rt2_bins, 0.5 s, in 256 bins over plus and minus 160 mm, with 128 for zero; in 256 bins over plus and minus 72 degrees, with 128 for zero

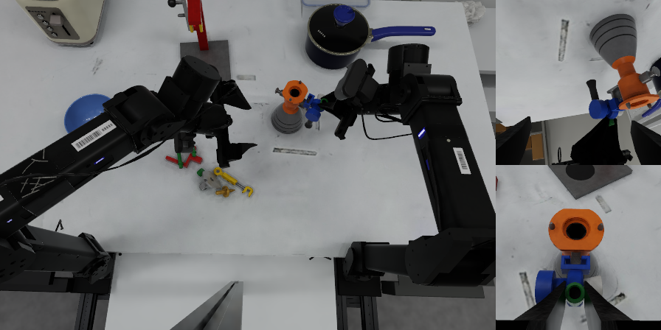R 339 -204 148, 34 63 -70, 89 -46 1, 16. L 265 -39 182, 21 -68 -71, 98 11 18, 74. Camera -10 -33 769, 31 -1 -95, 1 -100 1

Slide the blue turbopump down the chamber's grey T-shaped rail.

0 128 128 121 128 128 128 255 128 128 128 128 128 128 37
